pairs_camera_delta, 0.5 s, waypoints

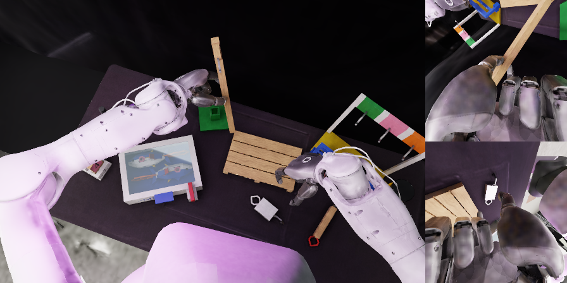R 224 144 924, -7 64 77, 33 74 -59, 62, tips -60 -58 199, -56 -132 199, -27 -77 97, -7 -80 91, 11 -88 81. L 33 -129 877, 75 26 60, -14 -83 54, 15, tips -46 82 191, -45 107 191, -27 77 97, -6 80 92, 12 87 83. Camera 1032, 0 -34 -94

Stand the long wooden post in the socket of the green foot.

R: rotation rx=-0.1 ry=+0.0 rz=+0.0 grip=+2 thumb thumb_x=+0 thumb_y=-1 thumb_z=+0 index index_x=+0 index_y=+1 index_z=+0 | L: position x=-28 y=-40 z=+0 rotation rx=+11.2 ry=-8.3 rz=+3.8 grip=-15 thumb thumb_x=+0 thumb_y=+0 thumb_z=+0
